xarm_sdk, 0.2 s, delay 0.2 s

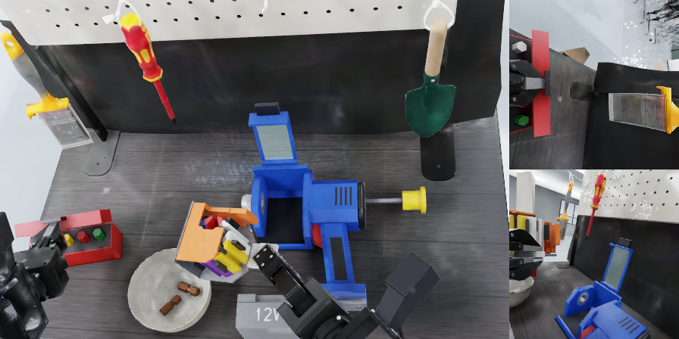R 429 -48 165, 72 67 -18, 1 -27 -96, 7. L 484 301 95, 85 18 -50, 21 -98 0, 0. Camera 154 -200 856, 49 23 -84, 12 -97 -19
right.set_servo_cartesian([429.5, -48.1, 164.8, -100.3, -11.7, -45.2])
right.set_gripper_position(57)
left.set_servo_cartesian([483.5, 300.5, 94.5, 179.5, -59.9, 12.6])
left.set_gripper_position(0)

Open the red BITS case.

right.set_servo_cartesian([429.5, -48.2, 164.8, -100.2, -11.7, -45.2])
right.set_gripper_position(0)
left.set_servo_cartesian([524.5, 309.4, 95.6, 179.4, -60.0, 12.6])
